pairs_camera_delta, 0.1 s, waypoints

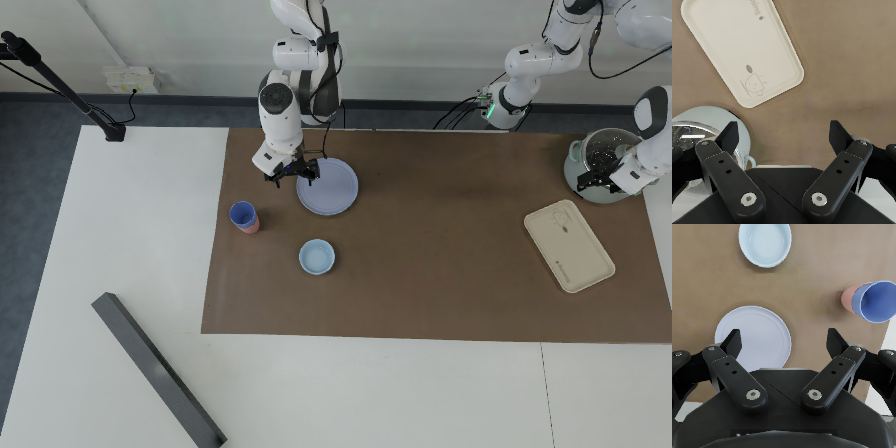R -119 -113 1077, 1 43 90, -100 6 -1, 87. L 728 -98 1056, 1 26 97, -100 -7 3, 88. Camera 1300, 0 -30 -95

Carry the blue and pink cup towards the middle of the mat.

R: position x=-35 y=-19 z=+37 rotation rx=-9.1 ry=+2.0 rz=-5.0
